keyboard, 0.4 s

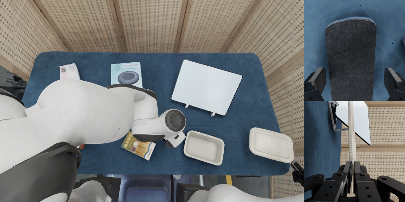R 620 748 9, -51 -2 86, 2 -100 -1, 3. L 42 811 175, -10 99 12, -73 1 -68, 67. Camera 847, 1 93 38, 100 -1 0

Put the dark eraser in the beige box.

R> a1 x3 L> x3
